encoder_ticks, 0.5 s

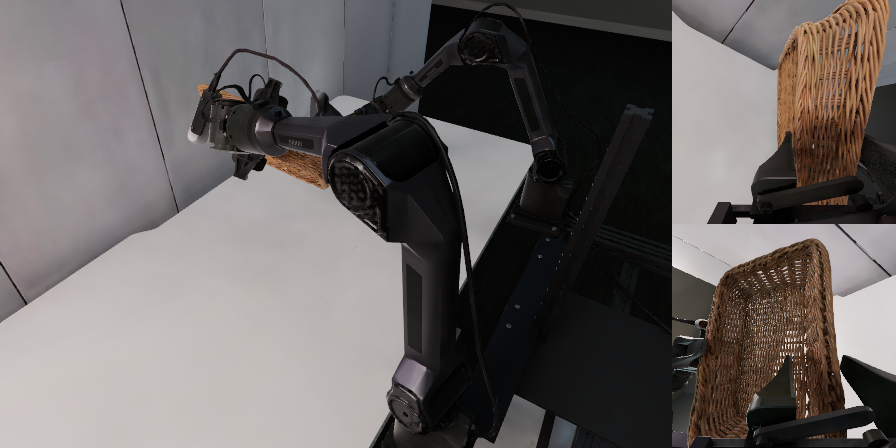R joints 12 120 -67 -65 -58 100, 455 -43 196, 44 88 -16, 31 -32 -90, 63. L joints -12 100 -79 -64 46 15, 427 75 309, 43 -74 -51, -7 -59 80, 74. Camera -64 626 703, 41 -65 -64, -85 -53 1
2185,3417,1281,1303,1385,3189,63,1914,3183,1147,1324,2567,2218,74

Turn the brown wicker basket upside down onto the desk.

2124,3329,1414,1263,1370,3119,90,1880,3163,1180,1364,2489,2304,33
